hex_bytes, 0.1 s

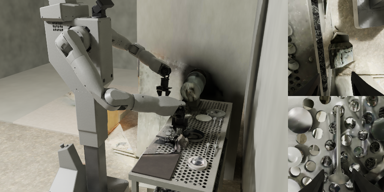R 236 830 1598, 6 93 35, 99 0 -15, 39. L 143 712 1889, -9 98 -16, -90 -1 43, 44. Base. Head 0 52. Camera 849, 0 34 94, 100 0 0

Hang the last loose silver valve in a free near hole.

80080080080080080097C80080080080080080082F800800800800800
